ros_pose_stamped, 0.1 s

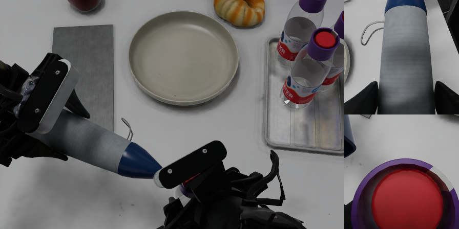R 200 -39 117, 45 33 -83, 63 -78 2, 56. L 237 137 180, 2 -48 -87, -95 26 -16, 54. Camera 30 -34 688, 45 7 -89, 16 -99 0
right_pose: {position: {x: 0.2004, y: -0.0385, z: 0.1170}, orientation: {x: -0.902, y: -0.321, z: -0.278, w: 0.085}}
right_gripper: {position: 0.0560}
left_pose: {position: {x: 0.2370, y: 0.1366, z: 0.1803}, orientation: {x: 0.570, y: -0.782, z: 0.208, w: 0.140}}
left_gripper: {position: 0.0542}

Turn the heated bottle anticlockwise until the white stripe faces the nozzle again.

right_pose: {position: {x: 0.1949, y: -0.0343, z: 0.1181}, orientation: {x: -0.844, y: -0.446, z: -0.267, w: 0.132}}
right_gripper: {position: 0.0348}
left_pose: {position: {x: 0.2370, y: 0.1366, z: 0.1803}, orientation: {x: 0.571, y: -0.782, z: 0.208, w: 0.140}}
left_gripper: {position: 0.0296}
